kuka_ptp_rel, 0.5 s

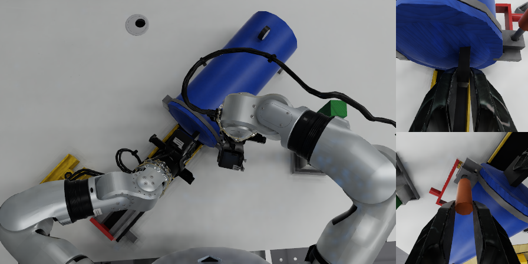R joints -115 -46 111 0 18 -19 65, 275 -59 169, 7 0 -100, 23 97 2, 17. L joints -56 59 -74 -36 -95 23 45, 272 23 115, 59 -47 -65, -63 -78 -1, 11. Camera 123 12 839, 23 -1 -97, -4 -100 0

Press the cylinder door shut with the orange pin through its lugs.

R: PTP_REL {A1 1.74, A2 0.79, A3 0.79, A4 -1.18, A5 -1.85, A6 1.86, A7 -2.39}
R: GRIP(1.5)
L: GRIP(3.7)
